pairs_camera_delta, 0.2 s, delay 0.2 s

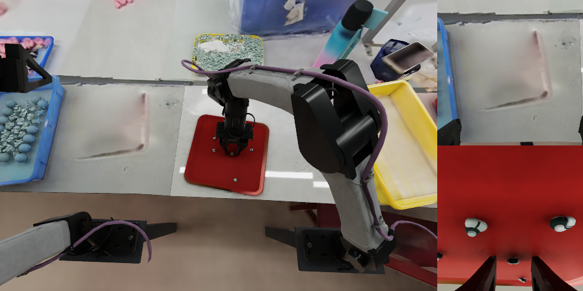R 43 20 592, -2 76 65, 100 5 -3, 28. L -354 -120 333, 0 -13 99, 100 3 0, 90. Camera 577, -1 -36 -93

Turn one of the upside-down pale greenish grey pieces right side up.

R: position x=+1 y=+1 z=+1 rotation rx=+0.4 ry=+0.0 rz=-0.4 grip=-24 | L: position x=+0 y=+0 z=+0
